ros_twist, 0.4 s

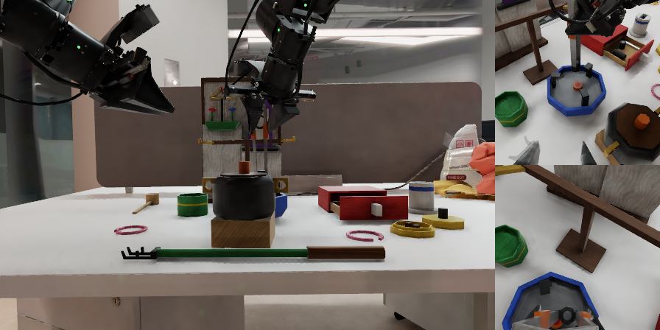R 546 -21 168, 63 30 -72, 43 -90 1, 30. L 407 123 189, 66 -63 -42, -69 -72 0, 28. Camera -32 -14 118, 100 3 -3, 3 -100 -2

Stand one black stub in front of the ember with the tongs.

right_twist: {linear: {x: 0.002, y: 0.014, z: -0.031}, angular: {x: 0.00, y: 0.00, z: 0.00}}
right_gripper: {position: 0.019}
left_twist: {linear: {x: 0.000, y: 0.000, z: 0.000}, angular: {x: 0.00, y: 0.00, z: 0.00}}
left_gripper: {position: 0.028}
